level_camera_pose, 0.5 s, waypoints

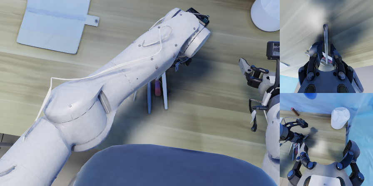R 308 825 216, 0 58 82, 100 2 -2, 121. L 105 1008 270, 2 100 3, 78 1 -63, 21. Camera 1030, 0 99 16, 100 0 0
R577706304500558582600502498121 L526752318502600503578501437021

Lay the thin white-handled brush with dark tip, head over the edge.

L527752318502600502578500437000
